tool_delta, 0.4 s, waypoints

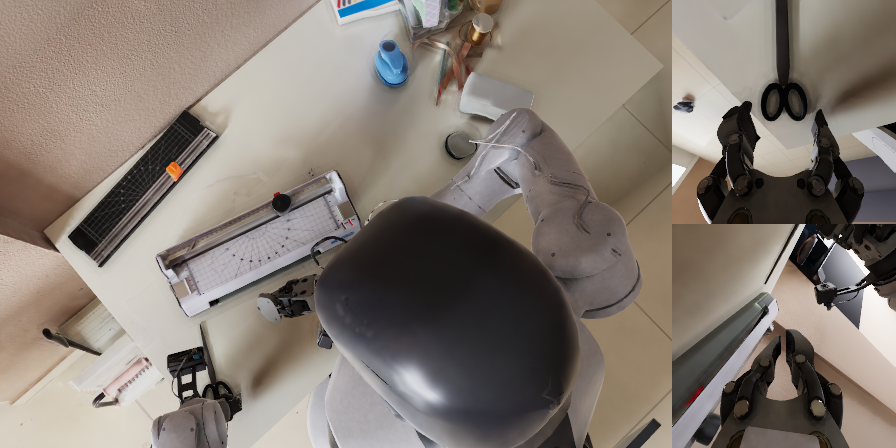R -135 1194 69, -95 22 -23, -2 -77 -64, 6. L -226 1265 -114, -2 100 8, 96 0 27, 75. Camera 1282, 0 98 18, 100 0 0

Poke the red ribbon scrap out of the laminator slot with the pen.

R500500500500500500499 L500500508500500500499
